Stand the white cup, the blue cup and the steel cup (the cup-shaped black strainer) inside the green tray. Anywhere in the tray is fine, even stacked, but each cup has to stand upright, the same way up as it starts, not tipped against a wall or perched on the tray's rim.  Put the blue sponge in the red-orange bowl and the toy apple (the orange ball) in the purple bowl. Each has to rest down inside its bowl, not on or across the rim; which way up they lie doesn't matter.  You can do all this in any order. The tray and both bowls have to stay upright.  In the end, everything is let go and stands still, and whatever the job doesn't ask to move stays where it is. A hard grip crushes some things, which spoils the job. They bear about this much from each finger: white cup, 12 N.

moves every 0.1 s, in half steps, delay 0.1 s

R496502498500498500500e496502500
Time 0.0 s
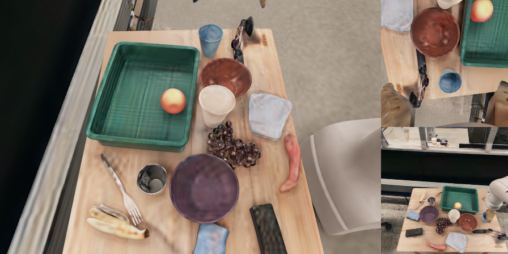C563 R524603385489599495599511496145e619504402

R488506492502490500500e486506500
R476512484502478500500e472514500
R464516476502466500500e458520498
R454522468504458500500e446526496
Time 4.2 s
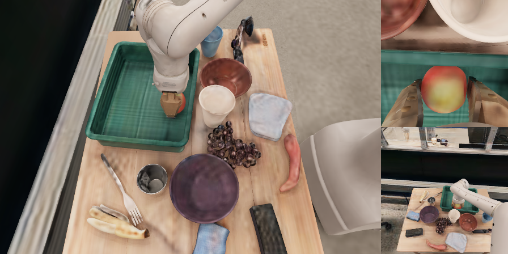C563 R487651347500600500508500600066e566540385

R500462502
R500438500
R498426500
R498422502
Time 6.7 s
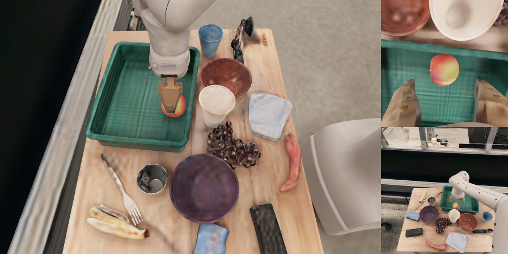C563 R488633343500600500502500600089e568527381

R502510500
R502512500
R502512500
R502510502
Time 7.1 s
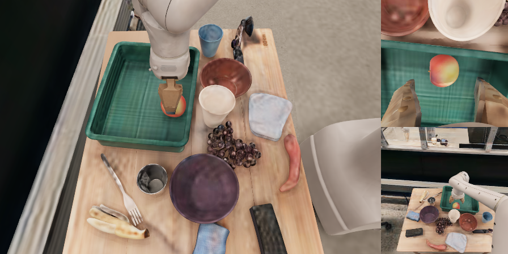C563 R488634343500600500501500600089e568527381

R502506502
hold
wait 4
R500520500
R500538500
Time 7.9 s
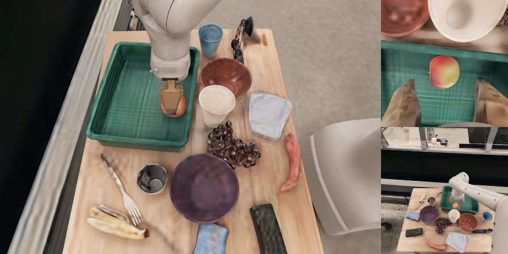C563 R487636343499600500501500600089e567529382

R502546500
R502544498
R502526498
R502522498
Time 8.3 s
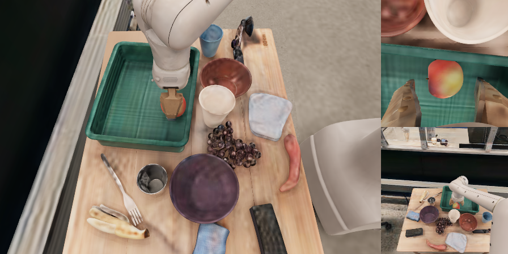C563 R488644344500600500502500600089e566532382

R498524498
R500522498
R500518496
R498516498
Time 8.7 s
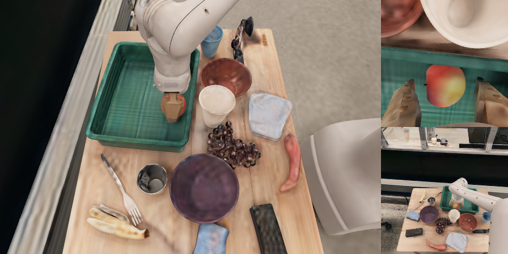C563 R488649343500600500501500600089e565535382

R500514498
R498510498
R498508498500500500491
R498508498500500500491
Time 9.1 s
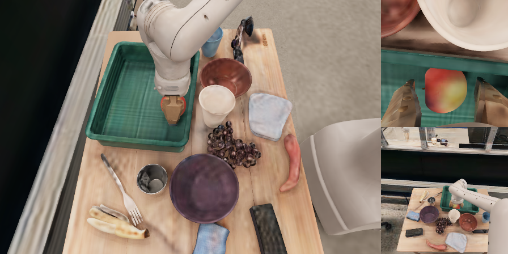C563 R488651343500600500501500600086e564536381

R498508498500500500494
R498506498
R498504498500500500490
R498502498500500500490
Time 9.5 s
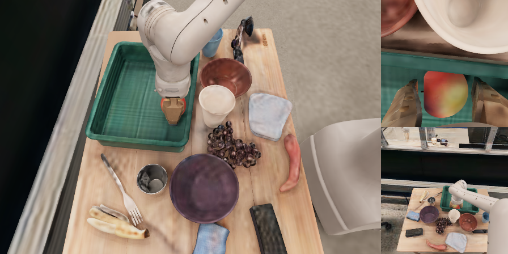C563 R488653343500600500501500600076e564537381

R496500498500500500481
R496498498500500500481
R498498498500500500481
R500498498500500500481
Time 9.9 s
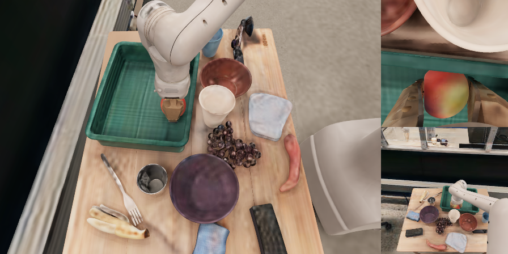C563 R488653343500600500501500600062e563537381

R500498500500500500490
R498498500500500500490
R498498498500500500490
hold
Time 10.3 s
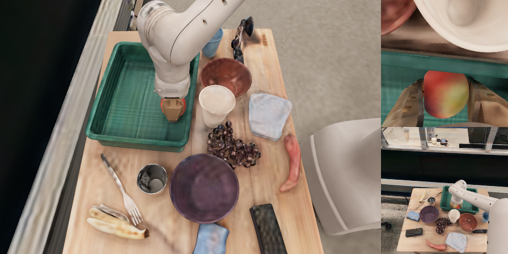C563 R488653343500600500501500600062e564536381

R500480498
R500462500
R498438498
R498426498
R498420498
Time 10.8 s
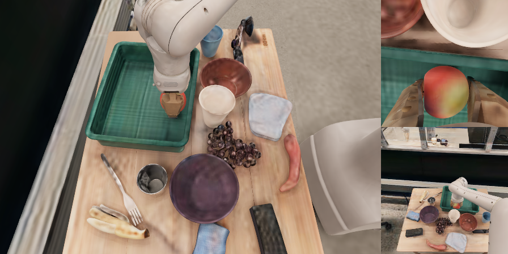C563 R488645343501600501502499600062e565533381

R496420498
R498426494
R500430488
R502438482
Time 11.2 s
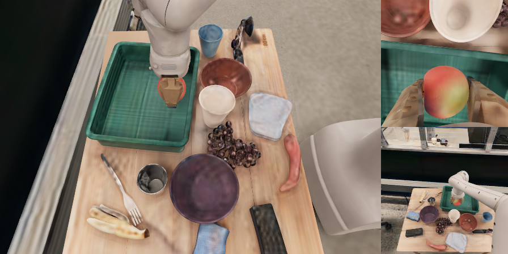C563 R488629343501600501501499600062e569525381

R504444476
R506450468
R508456466
R504474478
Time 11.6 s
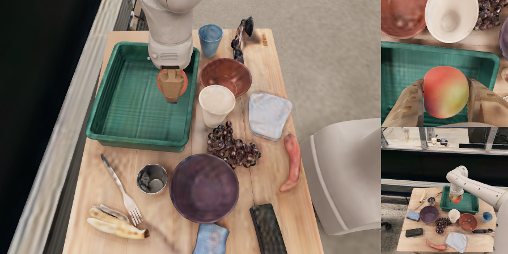C563 R490620338500600500502500600062e571520379

R502488490e502484490
R502496496e502488494
R498496498
R500496496
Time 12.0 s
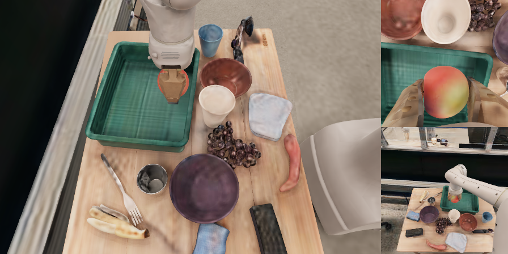C563 R490619337500600500502500600062e571518378

R500496496
R500496496
R500496496
R500496496
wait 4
R513520432500484500490e480506478
R550558286500448500490e441518421
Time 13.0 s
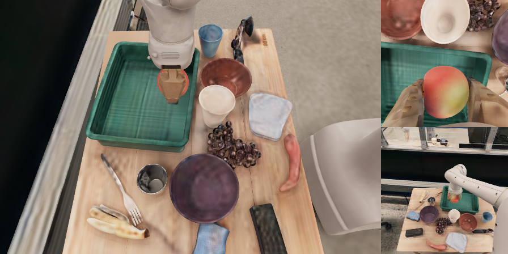C563 R491620334500600501498499600062e568519374

R601582177500420498490e411530373
R580554285500446498490e441522409
R561532375498466500490e467514442
R524516450500484502490e486506476
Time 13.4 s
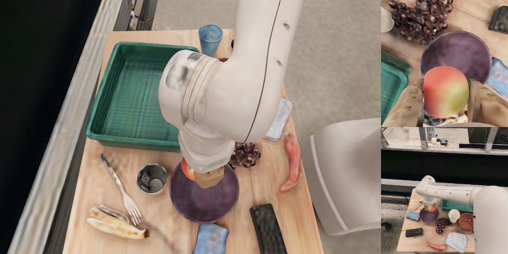C563 R505631290499600501460499592062e558522360

R516506468500492498490
hold
hold
hold
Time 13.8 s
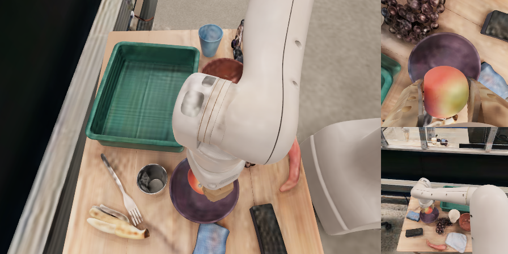C563 R507632286500600501457500590062e557523357

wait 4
R498524500
R498548500
R500556500
R502554500
R502548500
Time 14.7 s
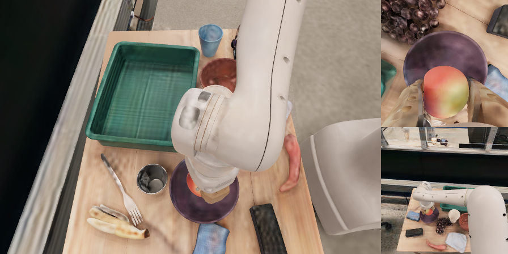C563 R507641286500600500457500590062e554527356

R502544500
R500536500
R500534500
R500528500
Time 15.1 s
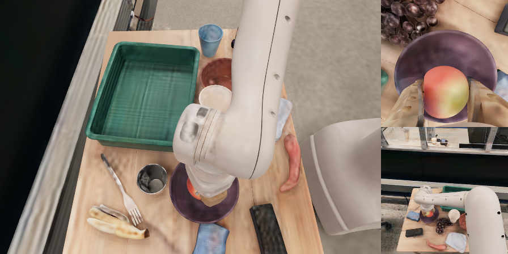C563 R507648286500600501457500590062e552531356

R500522500
R500512500500500502515
R500504500500500502515
R500478500500500500510
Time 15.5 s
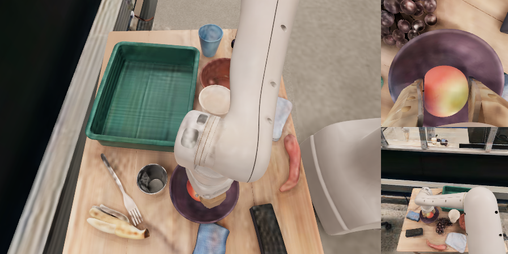C563 R507652286500600501457499590070e552533355

R500452500
R498430498
R496422498
R496422498
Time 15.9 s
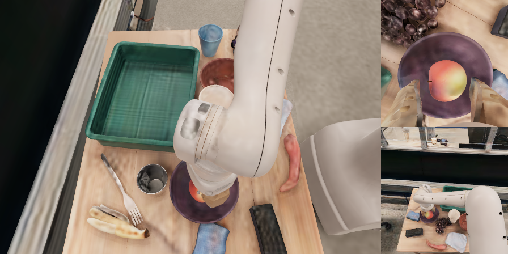C563 R507640286501600501457499590075e554527356

R496426500
R496432504
R496436504
R500442510
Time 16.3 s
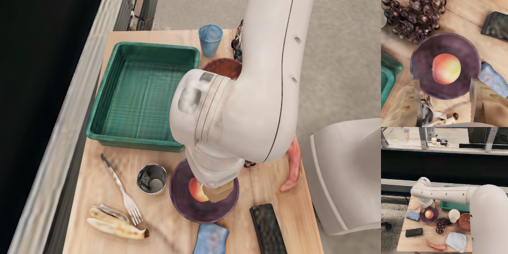C563 R507627286501600501457499590075e559520358

R502446514
R502454520
R502460522
R502468524498500502540
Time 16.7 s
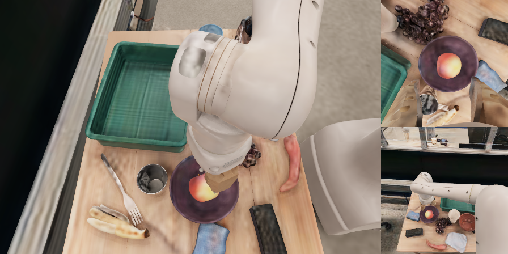C563 R508618290500600501457499590075e563515360

R502472522498500502540e524470510
R502484514500502500532e514476502
R498492506502500502513
hold
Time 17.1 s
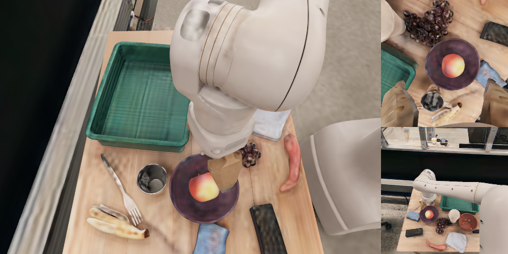C563 R508615293500600500457500590118e566512362

hold
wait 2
R500504520500510500500e506500512
R503518572500532500500e524502544
R511534634500558500500e549502580
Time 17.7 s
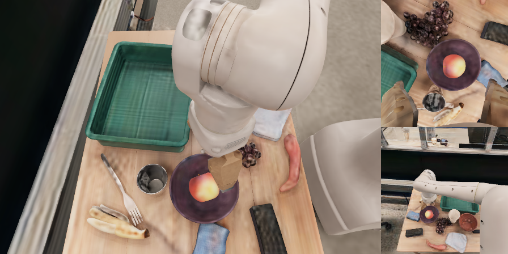C563 R508615295500600500463500593120e567512364

R522544676500574500500e569502601
R536546682500576500500e579504603
R543540658500566498500e573504587
R535526602500542498500e552502554
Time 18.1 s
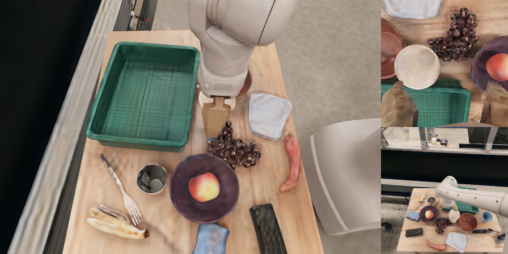C563 R514624331500600500518500598120e579512382

R518512544500518498500e524502524
R506504510
hold
hold
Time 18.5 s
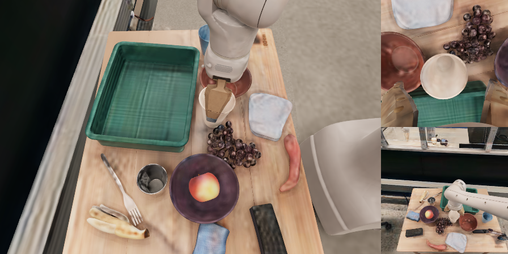C563 R516626336500600501525499597120e584513387

hold
R502518500
R500532502
R502538502
R502538502
R500534500500498500495
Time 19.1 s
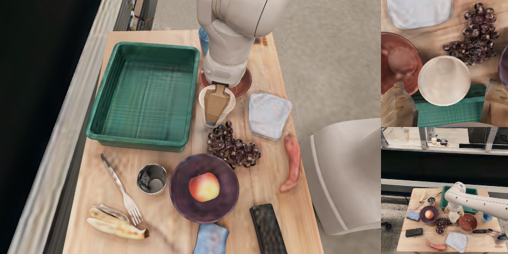C563 R516632336500600500526500597120e582515387

R500530500500498500495
R502524500500500500495
R502520500500500500495
R500512500500500500495
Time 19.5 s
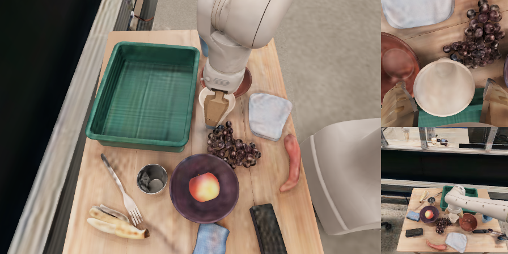C563 R516637336500600500525500597114e580518387

R500506500500500500495
R500502500500500500495
R500502500502500500495
R500502500502500500495
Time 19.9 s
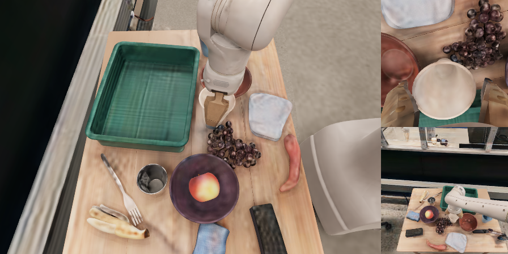C563 R517637336500600500526500597108e580518387

R500502500500498500495
R500502502500498500495
R500502502500500500495
R500502502500500500495
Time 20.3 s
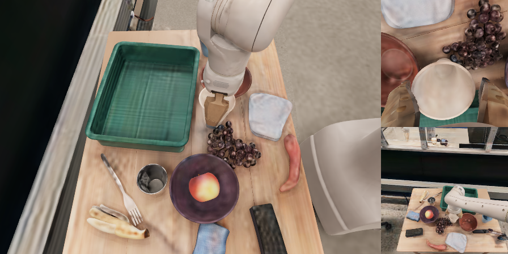C563 R516637336500600500525500597101e580518387

R500502502500500500495
R500500502500500500495
hold
hold
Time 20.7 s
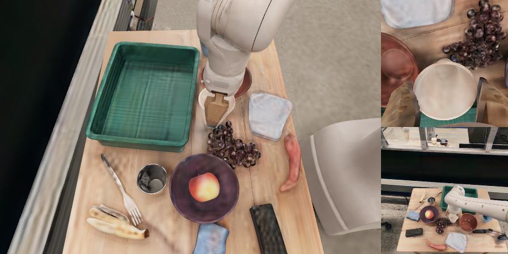C563 R517637336500600500525500597095e580518387

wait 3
R500502502500500500495
R500500502500500500495
R500500502500500500495
R500500502500502500508
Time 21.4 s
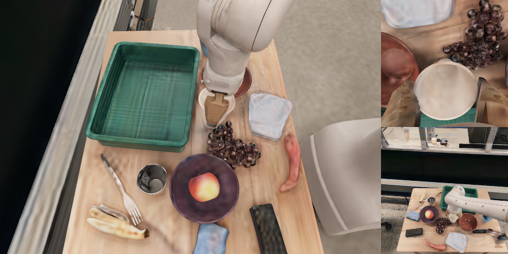C563 R517637336500600500525500597093e580518387

hold
hold
hold
R500482500
R500464500
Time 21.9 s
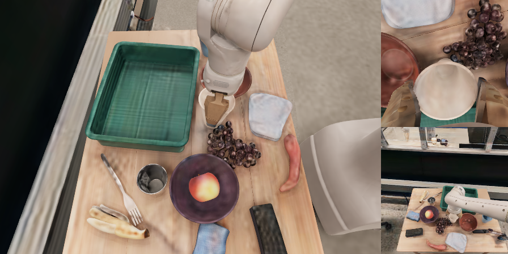C563 R517637336501600500526500597093e581517387

R498440500
R498428498
R496424498
R496424496
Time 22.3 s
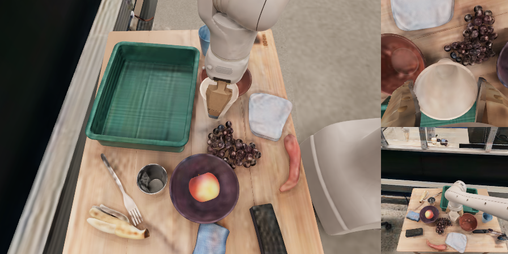C563 R517624337501600500526500597093e585512387

R492428498
R486434500
R480442504
R476446506
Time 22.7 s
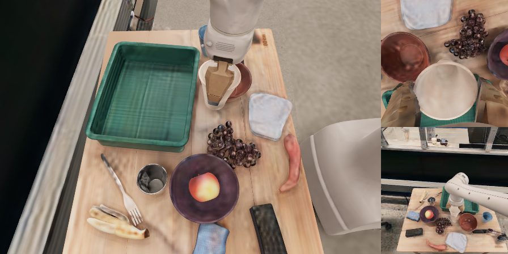C563 R515611337501600500526500597093e588507386

R474456506
R472462506
R484478502
R494492498e500490492
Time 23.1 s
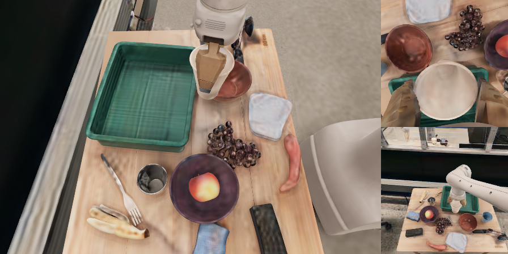C563 R510604339500600500526500597093e589505385

Re500492492
R500498496
R500498496
R500500496
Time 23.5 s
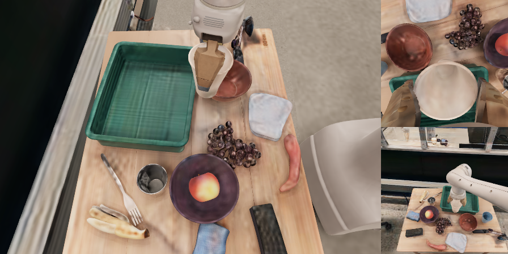C563 R510604339500600500526500597093e588505384

R500500496
R500500496
R500500496
R500500496
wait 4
R482502502e488510500
R440512509500508502500e462540500
R400530525498516502500e434576501
R390552537498522500500e422598499
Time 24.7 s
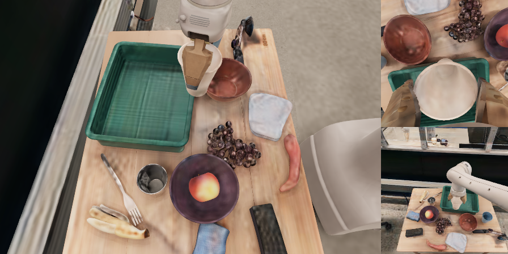C563 R502604341499600500529500596093e584509384

R406560543500524496500e428598497
R444550531500516496500e452572498
R478528510498506498500e480532500
R496508502
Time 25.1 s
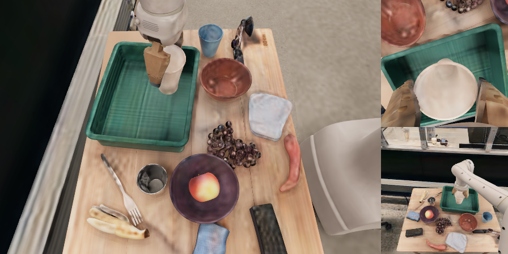C563 R486614348500600501541500591093e572525383

hold
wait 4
R488520506
R474540512
R476552510
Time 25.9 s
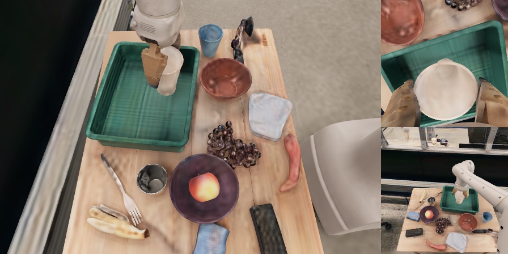C563 R483617349500600500541500591093e570527383

R482554506e478510486
R490550504e484502486
R498546506
R502542500
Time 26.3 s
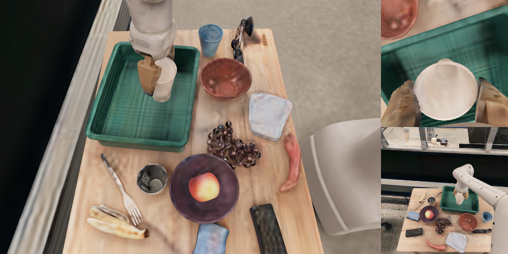C563 R480627350500600500541500591093e567530381

R502540500
R502532502
R502530502e492500494
R502524502e494496492
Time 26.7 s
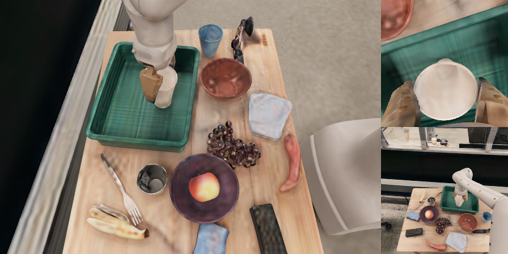C563 R481634350500600499541500591093e565533381

R502516502
R500508500500500500515
R500504500500500500515
R500476500500500500509
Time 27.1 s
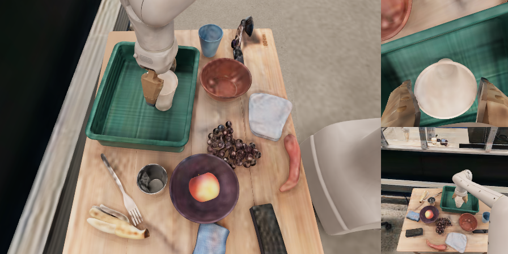C563 R481636350500600500541500591103e565532380

R500450500
R496436496
R496436492e508458486
R498444484e504458480
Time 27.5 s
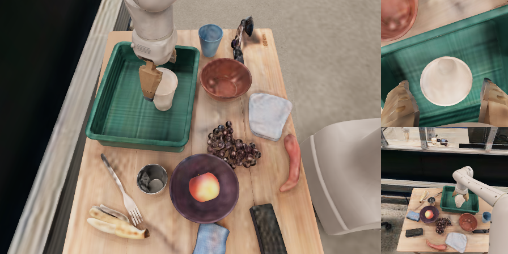C563 R481626350501600499542500591107e566527379

R496452482
R498462478
R498468478
R498480486
